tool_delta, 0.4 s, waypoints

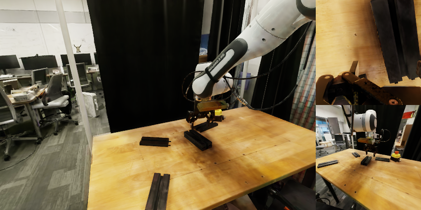R 212 422 740, -1 100 2, -98 -1 -20, 85. Camera 488, -1 35 93, 100 4 0

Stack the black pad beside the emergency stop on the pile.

R456462507502502565501
